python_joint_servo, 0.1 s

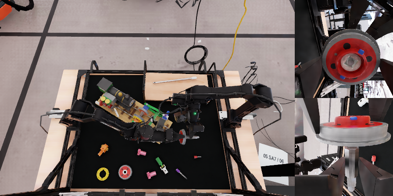R joints -7 90 64 -68 -53 -13, -106 -190 184, -79 7 -61, 61 12 -78, 16. L joints -15 124 76 40 -16 -84, -112 -141 186, 2 -99 -14, -14 -14 98, 68. Camera -297 6 1043, 41 1 -91, 1 -100 -1
right.servo_j([-0.122, 1.563, 1.125, -1.182, -0.920, -0.227])
right.gripper.move(0.016)
left.servo_j([-0.257, 2.169, 1.329, 0.691, -0.274, -1.470])
left.gripper.move(0.068)

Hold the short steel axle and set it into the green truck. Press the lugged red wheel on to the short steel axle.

right.servo_j([-0.122, 1.565, 1.126, -1.185, -0.920, -0.233])
right.gripper.move(0.000)
left.servo_j([-0.254, 2.181, 1.348, 0.684, -0.270, -1.476])
left.gripper.move(0.055)
